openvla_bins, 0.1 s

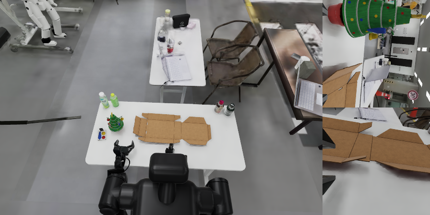R 83 298 1373, 23 -30 93, 8 95 29, 43. L -266 238 1382, 10 -77 63, 99 3 -12, 107. Camera 1376, 1 -55 -84

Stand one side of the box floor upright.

127 129 130 127 125 133 85 128 128 128 128 128 128 255
